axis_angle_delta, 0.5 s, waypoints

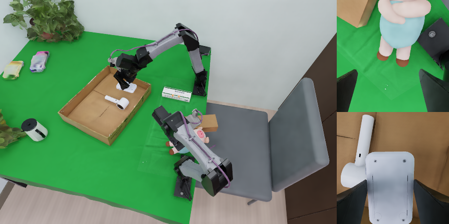R 431 -115 125, 65 1 -76, -13 -99 -12, 64. L 72 188 174, -20 -42 -88, -71 68 -16, 87. Camera 15 636 1093, 11 -53 -84, -98 -20 0

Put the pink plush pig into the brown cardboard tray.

right position: 9.8 -1.2 -1.4; rotation: -0.26 0.06 -0.96 10.4; gripper: 5.0
left position: -1.8 -1.9 -4.0; rotation: 0.18 0.08 -0.98 13.5
